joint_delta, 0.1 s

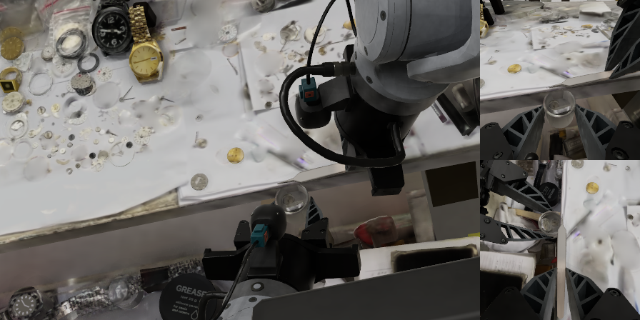R joints -10 -71 -29 -82 59 31 22, 382 58 16, 1 38 -93, 100 0 1, 8. L joints 88 -42 -28 -107 -50 0 44, 360 122 -21, 81 -14 -57, -18 -98 -1, 32. Camera 3 1 854, 43 17 -89, -13 -96 -25

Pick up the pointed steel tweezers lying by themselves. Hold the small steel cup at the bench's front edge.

R499512502469505512478492 L500500500500500500500488
